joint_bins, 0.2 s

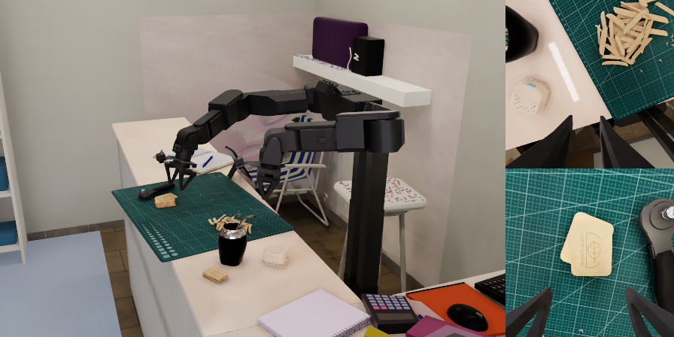R joints -85 14 96 -58 -94 -26 63, 639 -70 67, 30 10 -95, 32 -95 0, 76. L joints 110 -59 -113 102 101 19 -74, 449 315 153, 13 -5 -99, -36 -93 0, 28. Camera 982 1689 772, -32 -88 -34, -94 34 0

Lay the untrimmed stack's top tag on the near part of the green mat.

132 127 128 134 129 132 126 196 128 128 128 128 128 128 128 72
